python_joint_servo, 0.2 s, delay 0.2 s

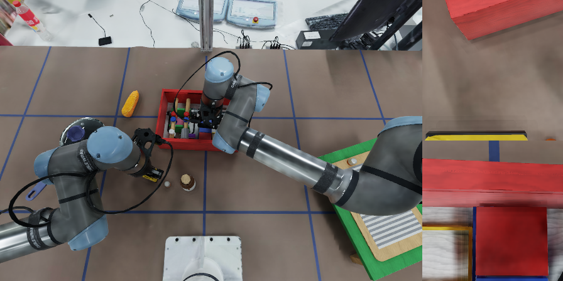R joints 37 -34 60 -73 123 -113, 545 -8 39, -9 14 -99, 5 99 14, 50. L joints -25 -113 -112 -89 -107 -52, 333 188 88, 0 0 -100, -35 -94 0, 43. Camera 188 -20 788, 36 -1 -93, 0 -100 1
right.servo_j([0.650, -0.586, 1.044, -1.270, 2.139, -1.976])
right.gripper.move(0.050)
left.servo_j([-0.439, -1.965, -1.958, -1.557, -1.867, -0.903])
left.gripper.move(0.043)

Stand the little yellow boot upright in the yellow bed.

right.servo_j([0.637, -0.539, 1.013, -1.380, 2.093, -2.006])
right.gripper.move(0.010)
left.gripper.move(0.003)
